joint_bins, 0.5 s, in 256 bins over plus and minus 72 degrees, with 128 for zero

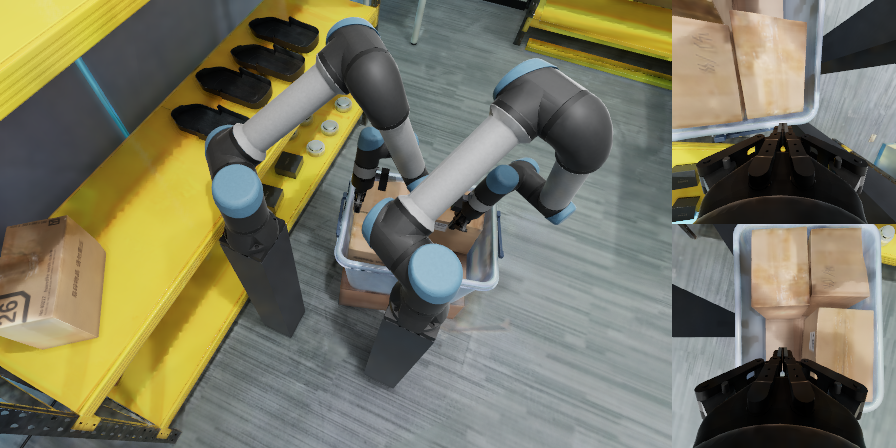R joints -210 -36 105 32 81 45, 383 -271 -95, -8 23 -97, 97 24 -2, 1. L joints -226 -34 101 34 103 -148, 308 49 -98, -29 -2 -96, -93 -22 28, 1. Camera -393 -201 1076, 45 21 -87, 43 -90 0

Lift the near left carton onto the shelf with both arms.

125 137 125 120 128 124 0 126 137 123 120 131 124 0
